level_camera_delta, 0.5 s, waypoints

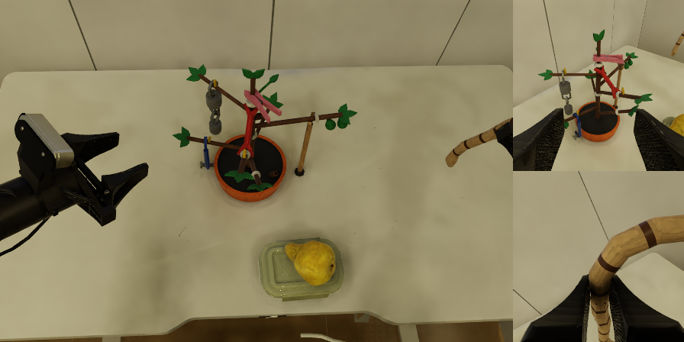R 384 498 374, 18 20 96, 89 39 -24, 16. L -159 536 330, 70 31 65, 68 -1 -73, 60. Camera 855, 2 86 50, 100 -3 0

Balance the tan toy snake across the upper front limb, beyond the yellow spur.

R402483474534487574484 L500500500500500500501
